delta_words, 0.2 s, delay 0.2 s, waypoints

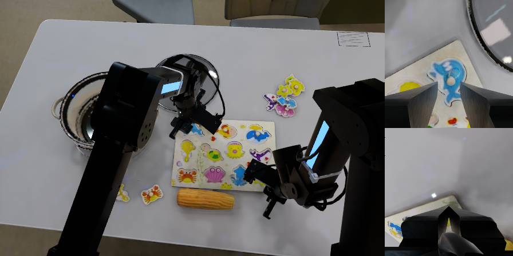R 173 827 241, -10 95 29, -55 19 -82, 0. L -54 819 432, 3 100 2, 54 -3 84, 28. Camera 850, -5 89 46, 100 6 0

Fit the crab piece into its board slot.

R right 4 down 6 near 13 tipnear 3 tipright 1 L left 12 up 60 near 26 tipnear 2 ccw 21 tipright 3 open 1
